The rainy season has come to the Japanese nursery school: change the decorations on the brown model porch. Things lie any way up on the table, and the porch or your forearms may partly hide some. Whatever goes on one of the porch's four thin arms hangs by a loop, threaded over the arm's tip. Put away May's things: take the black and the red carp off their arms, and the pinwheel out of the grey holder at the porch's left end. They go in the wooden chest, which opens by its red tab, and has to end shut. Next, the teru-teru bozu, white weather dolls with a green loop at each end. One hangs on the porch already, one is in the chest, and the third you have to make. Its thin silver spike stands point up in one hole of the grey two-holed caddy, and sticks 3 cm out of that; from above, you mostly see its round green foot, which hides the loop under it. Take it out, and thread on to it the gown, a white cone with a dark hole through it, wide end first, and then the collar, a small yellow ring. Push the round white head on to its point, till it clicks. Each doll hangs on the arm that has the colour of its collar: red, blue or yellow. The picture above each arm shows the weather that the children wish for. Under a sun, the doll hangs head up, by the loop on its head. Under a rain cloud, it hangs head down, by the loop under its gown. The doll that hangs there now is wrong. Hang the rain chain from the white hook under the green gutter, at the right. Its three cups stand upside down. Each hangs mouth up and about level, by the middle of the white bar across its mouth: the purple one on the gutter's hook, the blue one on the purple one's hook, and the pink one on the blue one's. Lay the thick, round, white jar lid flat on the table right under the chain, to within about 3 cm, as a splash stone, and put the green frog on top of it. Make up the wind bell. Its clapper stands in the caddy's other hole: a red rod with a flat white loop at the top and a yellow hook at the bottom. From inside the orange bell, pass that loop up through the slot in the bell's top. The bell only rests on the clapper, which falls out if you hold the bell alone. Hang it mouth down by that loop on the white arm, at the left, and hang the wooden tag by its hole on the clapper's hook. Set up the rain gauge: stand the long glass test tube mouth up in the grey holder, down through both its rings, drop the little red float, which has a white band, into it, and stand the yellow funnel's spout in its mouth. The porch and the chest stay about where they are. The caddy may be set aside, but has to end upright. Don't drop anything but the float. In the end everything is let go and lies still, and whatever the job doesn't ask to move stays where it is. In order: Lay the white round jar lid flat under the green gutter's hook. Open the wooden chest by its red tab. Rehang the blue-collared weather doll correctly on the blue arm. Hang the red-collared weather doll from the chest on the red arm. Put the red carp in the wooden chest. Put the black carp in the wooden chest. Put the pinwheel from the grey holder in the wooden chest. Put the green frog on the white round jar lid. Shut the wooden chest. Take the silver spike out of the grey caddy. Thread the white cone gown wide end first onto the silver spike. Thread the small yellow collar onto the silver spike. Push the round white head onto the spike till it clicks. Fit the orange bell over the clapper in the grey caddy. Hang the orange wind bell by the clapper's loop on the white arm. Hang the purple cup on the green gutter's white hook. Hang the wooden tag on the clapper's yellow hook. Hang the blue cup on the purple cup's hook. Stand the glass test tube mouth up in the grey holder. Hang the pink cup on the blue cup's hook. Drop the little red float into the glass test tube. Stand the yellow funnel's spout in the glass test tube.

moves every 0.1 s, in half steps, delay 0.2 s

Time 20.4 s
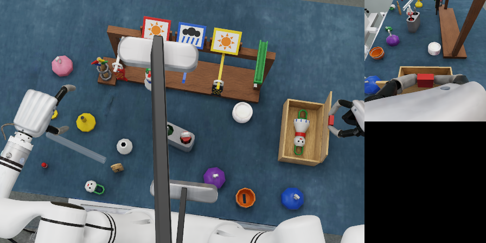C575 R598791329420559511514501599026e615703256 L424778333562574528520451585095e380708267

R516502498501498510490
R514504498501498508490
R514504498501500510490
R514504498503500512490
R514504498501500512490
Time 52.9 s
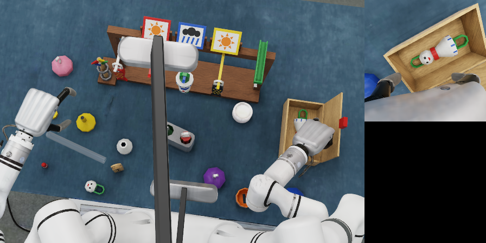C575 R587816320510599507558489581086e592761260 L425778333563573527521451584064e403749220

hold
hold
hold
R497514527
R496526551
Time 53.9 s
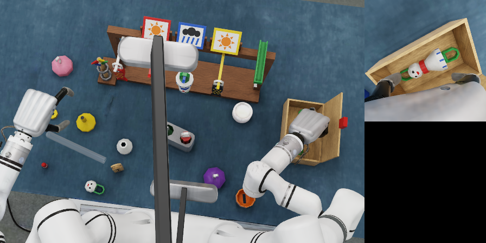C575 R586821329509599508559489580086e588763264 L424778333562573527520451585063e404749219

R501524508
R499520506
R500510504
R500510500e500494514
R500514500e500492516
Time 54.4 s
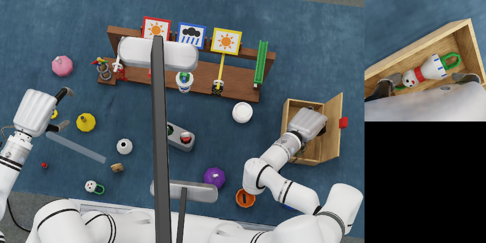C575 R587826331510599507558488580086e587763267 L424778333562573527520451585063e404749219

R506514499
R504514500
R500512500
R500508498
R500504498
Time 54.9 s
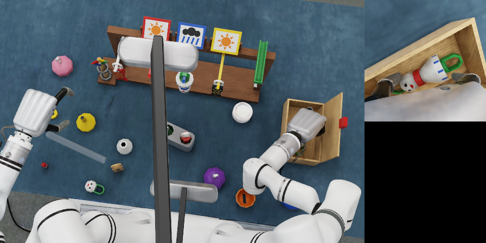C575 R587830332510599507558488580086e587762269 L424778333562573527520451585063e404749219

R500504498498500500460e501496508
R500502498498500500460e501496508
R502500500500498498460
R500500500500500498460
R500500500500500500460
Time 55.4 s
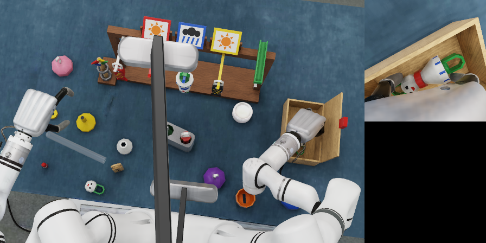C575 R587830331510599506558489581081e587762269 L424778333562573527520451585063e404749219

hold
hold
hold
hold
R500472500
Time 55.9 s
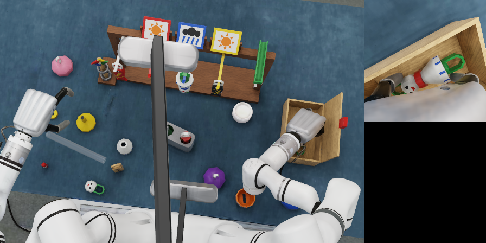C575 R587830331510599506558489581080e588761270 L424778333562573527520451585063e404749219

R500442500
R502426504
R502426504
R491438505496492496490
R481448508491482491490
R471466511488474487490
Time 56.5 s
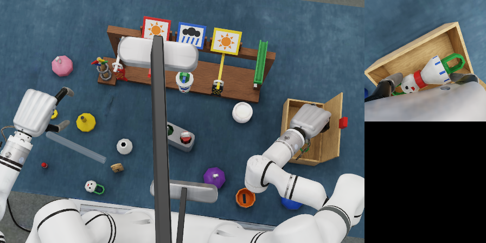C575 R586814331512599504555490583080e591757273 L424778333562573527520451585063e404749219

R469478512486472485490
R467484508484470486490
R465484508486468485490
R465484508486468485490
R464484506484470486490
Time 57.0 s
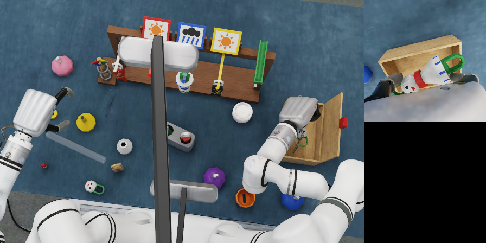C575 R578808333525597496531496595080e591751280 L424778333562573527520451585063e404749219

R466484504486470483490
R466484502486470483490
R464486500486470485490
R464486502486470485490
R464486500486468483490
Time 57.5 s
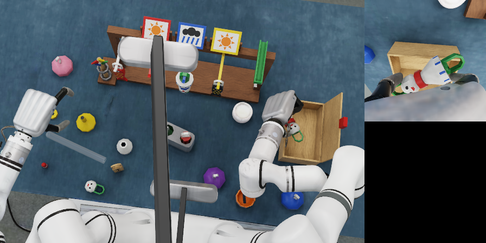C575 R569804334541591492504507600080e589746287 L424778333562573527520451585063e404749219

R464486500486468485490
R464490498486468485490
R466490500488468485490
R464490500488468485490
R464490502490468483490
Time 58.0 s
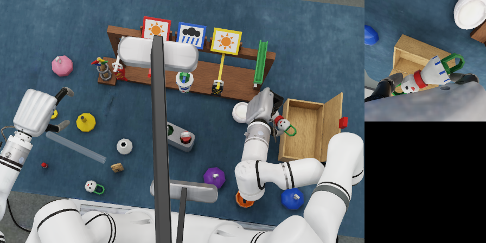C575 R560801334556583495477521595080e586740293 L424778333562573527520451585063e404749219

R462492504492468485490
R462492504492468485490
R462492506492466483490
R462494506492466485490
R462494506494468485490
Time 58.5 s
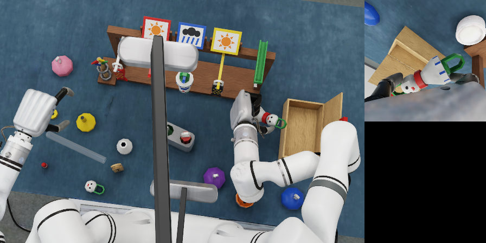C575 R551799335568573507454534582080e582734298 L424778333562573527520451585063e404749219

R463492508496466484490
R459494509498466484490
R461494509498466484490
R457494507500466486490
R459492507500466486490
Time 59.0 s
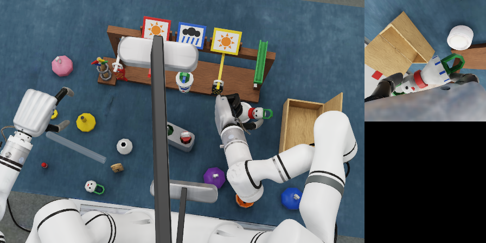C575 R541798337573563527437545563080e578728302 L424778333562573527520451585063e404749219

R452492505500464486490
R452492505502466486490
R452494504502466486490
R450492504504466485490
R450492504504466485490
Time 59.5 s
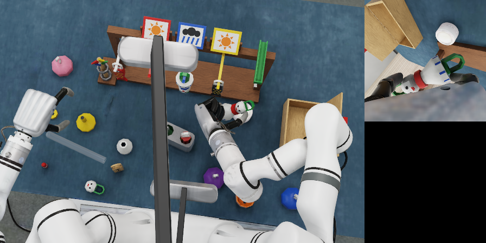C575 R529796338568553550427554542080e572722305 L424778333562573527520451585063e404749219

R446492504505464487490
R446492502507466487490
R444490502509466487490e463470510
R440492501509466487490e459470509
R442490503508466485490
